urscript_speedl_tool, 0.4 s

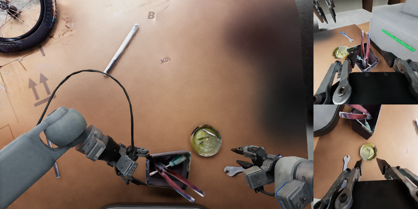R 260 617 -55, -31 94 13, -43 -26 87, 42. L -16 617 -110, 71 52 -47, -54 -2 -84, 69. Camera 842, 0 98 18, 100 0 0

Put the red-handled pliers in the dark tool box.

speedl(in_tool([0.000, 0.000, 0.000, 0.00, 0.00, 0.00]), a=5) # right
rq_move(146) # right
speedl(in_tool([-0.035, 0.023, -0.170, 0.00, 0.01, 0.01]), a=5) # left
rq_move(79) # left
